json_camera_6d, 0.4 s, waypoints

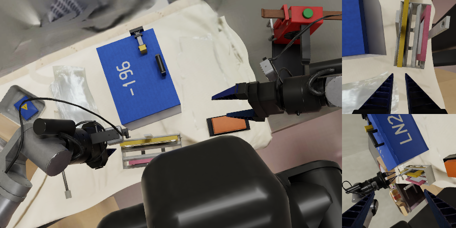R 134 -20 911, -86 5 51, 48 42 77, 99. L -167 88 1010, 45 5 89, 24 96 -17, 25. Camera 1110, 0 -17 -99
{"right": {"position": [0.134, -0.020, 0.911], "rotation": [0.177, -0.908, 0.379, 0.485, 0.415, 0.770], "gripper": 0.099}, "left": {"position": [-0.167, 0.088, 1.010], "rotation": [0.863, -0.287, -0.417, 0.237, 0.957, -0.168], "gripper": 0.025}}

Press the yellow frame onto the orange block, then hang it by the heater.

{"right": {"position": [0.134, -0.020, 0.911], "rotation": [0.177, -0.908, 0.379, 0.485, 0.416, 0.769], "gripper": 0.100}, "left": {"position": [-0.147, 0.083, 1.005], "rotation": [0.872, -0.177, -0.456, 0.115, 0.980, -0.159], "gripper": 0.024}}
